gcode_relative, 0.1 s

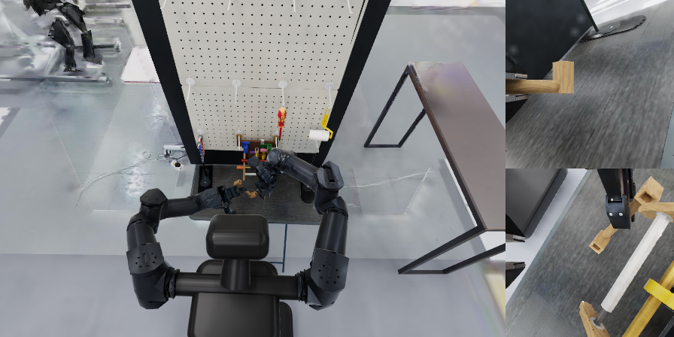R 472 -94 216, 4 -4 -100, 53 -84 5, 20. L 554 18 117, 57 -59 -57, 2 71 -70, 15. Camera -149 -43 1369, 55 1 -83, 3 -100 1

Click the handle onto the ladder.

T1 G91 G1 X1.1 Y-1.1 Z1.2 A-0.2 B-0.2 C0.2 S19.3
T2 G91 G1 X-0.7 Y-4.7 Z1.4 A-3.2 B1.9 C1.8 S0.0
